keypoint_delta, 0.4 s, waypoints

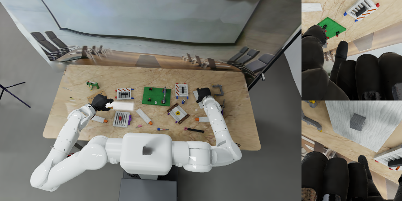R 379 1239 689, -25 95 21, -18 17 -97, 69, tips -17 -106 197, -9 -191 197, -3 -130 114, 11 -124 105, 25 -126 96. L -280 1069 531, 45 89 5, 22 -17 96, 30, tips -19 136 202, -15 166 189, -25 138 99, -4 131 97, 12 130 94. Camera 1308, -1 88 47, 100 1 0

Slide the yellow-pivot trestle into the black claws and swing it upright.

R556511499525506503466491498t494505500i494494500 L500500500499501496501499504t500499500i500500500
